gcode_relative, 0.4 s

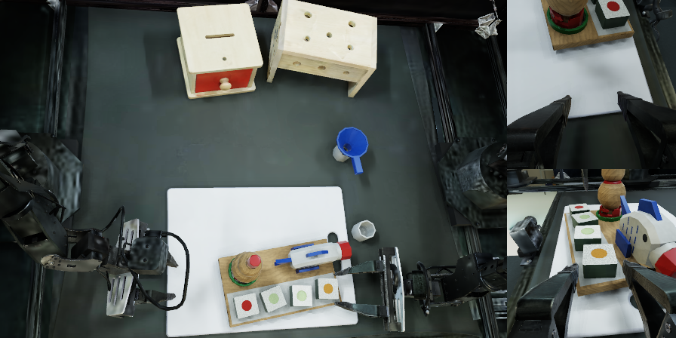R -209 -107 46, 6 99 -9, 100 -6 1, 46. L -180 203 52, -20 -76 -61, -98 13 15, 46. Camera -252 200 863, 32 -18 -93, -6 -98 17

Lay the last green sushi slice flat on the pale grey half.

T1 G91 G1 X9.2 Y-25.2 Z22.5 A-6.6 B-3.4 C-1.1 S45.5
T2 G91 G1 X0.0 Y0.0 Z0.0 A0.0 B0.0 C0.0 S45.3
